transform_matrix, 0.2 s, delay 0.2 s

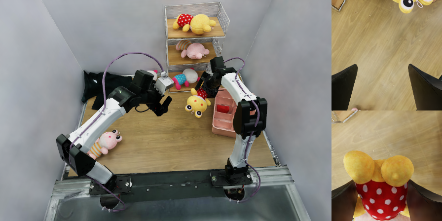R 440 -208 166, 45 23 -86, -40 -81 -42, 69. L 294 23 279, 43 -62 -66, -84 -54 -5, 81. Camera -192 12 935, 56 -1 -83, -6 -100 -3
right matrix: 0.798 -0.396 0.454 0.440 -0.534 -0.814 0.229 -0.208 0.279 -0.425 -0.861 0.166; gripper: 0.069
left matrix: 0.328 -0.839 0.433 0.294 -0.571 -0.542 -0.616 0.023 0.752 -0.045 -0.657 0.279; gripper: 0.081

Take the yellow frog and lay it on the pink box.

right matrix: 0.838 -0.284 0.466 0.434 -0.439 -0.858 0.267 -0.259 0.324 -0.428 -0.843 0.168; gripper: 0.028
left matrix: 0.411 -0.832 0.373 0.292 -0.620 -0.554 -0.555 0.035 0.668 -0.004 -0.744 0.250; gripper: 0.082
